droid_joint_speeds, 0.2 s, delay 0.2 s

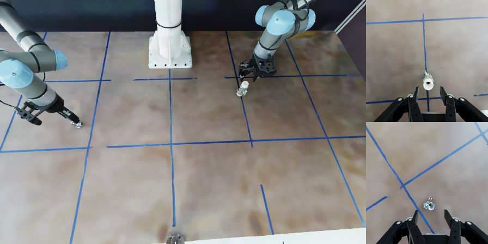R joints 51 -84 101 -75 122 82, 474 -460 85, 0 0 -100, -56 -83 0, 73. L joints -34 -86 -123 -102 -113 -62, 320 389 130, 0 0 -100, -8 -100 0, 60. Camera 846 3 805, -41 6 -91, 6 100 4

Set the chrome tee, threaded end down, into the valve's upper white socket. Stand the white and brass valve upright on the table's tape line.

[-0.01, 0.01, -0.04, 0.04, 0.00, -0.02, 0.42, 0.01, -0.01, 0.05, -0.05, 0.01, -0.01, 0.32]
